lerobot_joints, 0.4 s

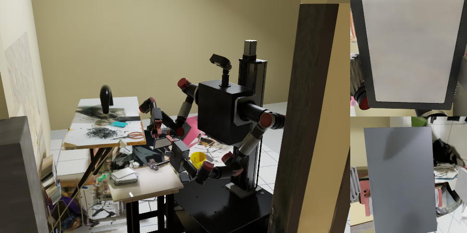R joints 136 -112 -77 -96 36 106 37, 476 -19 239, 33 85 -41, -6 -42 -91, 70. L joints -105 -115 83 -97 -80 94 -20, 452 33 221, 1 -97 26, 0 26 97, 66. Torso joints 308. Base. Head -11 53. Camera 1206 1292 904, -50 -79 -34, -84 54 0
{"right_j1.pos": 135.6, "right_j2.pos": -111.9, "right_j3.pos": -76.8, "right_j4.pos": -96.4, "right_j5.pos": 35.8, "right_j6.pos": 106.4, "right_j7.pos": 36.6, "right_grip.pos": 100, "left_j1.pos": -105.2, "left_j2.pos": -114.8, "left_j3.pos": 83.2, "left_j4.pos": -97.2, "left_j5.pos": -79.9, "left_j6.pos": 93.6, "left_j7.pos": -20.4, "left_grip.pos": 94, "t1.pos": 308.1, "forward.pos": 0.0, "left.pos": 0.0, "turn_left.pos": 0.0, "pan.pos": -11.5, "tilt.pos": 52.6}

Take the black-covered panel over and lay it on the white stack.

{"right_j1.pos": 135.5, "right_j2.pos": -112.6, "right_j3.pos": -77.5, "right_j4.pos": -95.9, "right_j5.pos": 35.1, "right_j6.pos": 105.5, "right_j7.pos": 36.6, "right_grip.pos": 100, "left_j1.pos": -105.2, "left_j2.pos": -114.8, "left_j3.pos": 83.2, "left_j4.pos": -97.2, "left_j5.pos": -79.9, "left_j6.pos": 93.6, "left_j7.pos": -20.4, "left_grip.pos": 79, "t1.pos": 308.1, "forward.pos": -0.1, "left.pos": 0.0, "turn_left.pos": 0.0, "pan.pos": -11.4, "tilt.pos": 52.5}
